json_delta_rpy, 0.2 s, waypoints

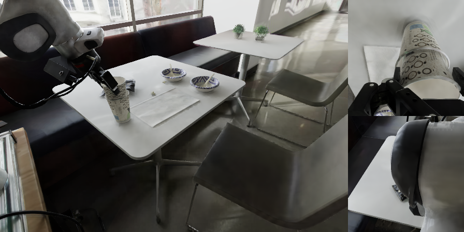R 418 74 140, 41 7 -91, -18 98 0, 75. Camera 222 -534 442, 51 64 -57, 78 -63 -1

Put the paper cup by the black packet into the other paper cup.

{"arm": {"position": {"x": 4.8, "y": -1.7, "z": -11.8}, "rotation": {"roll": -0.3, "pitch": 0.2, "yaw": 0.3}, "grip": 0.84}}
